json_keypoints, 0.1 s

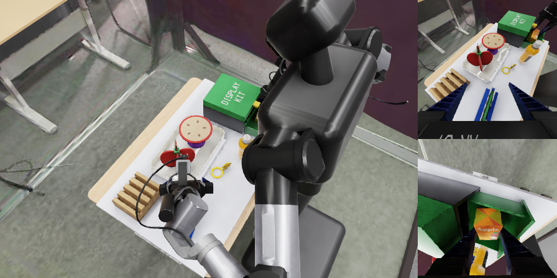R 200 -302 63, 22 26 -94, -93 -24 -28, 49. L 256 221 212, 44 -63 -64, -82 -57 0, 103. Camera -57 585 1182, 29 -47 -84, -85 -53 0
{"right": {"points": [173.6, -333.0, 175.4, 232.1, -293.4, 72.5, 168.0, -309.7, 52.9]}, "left": {"points": [203.4, 296.6, 288.3, 205.5, 185.7, 211.5, 306.9, 256.1, 211.7]}}

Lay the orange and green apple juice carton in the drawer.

{"right": {"points": [174.7, -332.4, 175.6, 240.1, -291.1, 74.7, 162.1, -311.1, 50.9]}, "left": {"points": [203.6, 296.5, 288.6, 205.8, 185.6, 211.8, 307.1, 256.0, 212.0]}}
